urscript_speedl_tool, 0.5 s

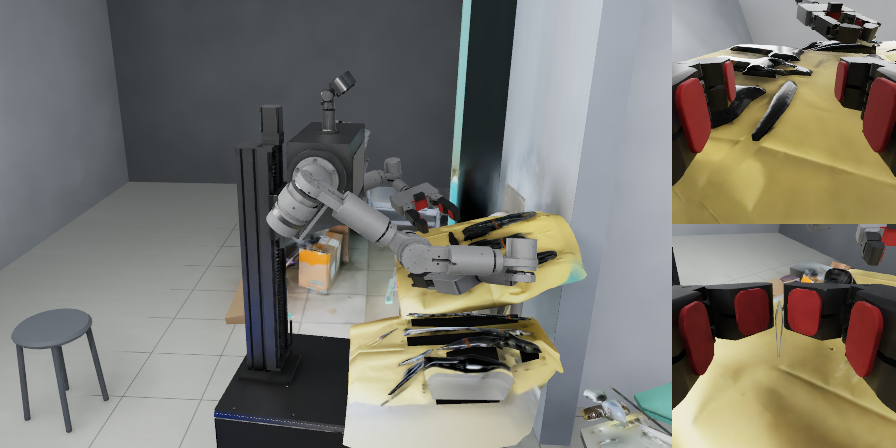R 276 777 1713, -42 33 85, 83 -25 50, 2. L 385 740 2057, 29 7 -95, -91 32 -26, 106. Base. Camera 804, 0 34 94, 100 0 0

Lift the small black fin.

speedl(in_tool([0.014, -0.019, 0.001, 0.00, 0.00, 0.02]), a=5) # right
rq_move(255) # right
speedl(in_tool([-0.015, 0.006, -0.001, 0.00, 0.00, -0.01]), a=5) # left
rq_move(0) # left
set_base([0.000, 0.000, -0.004])
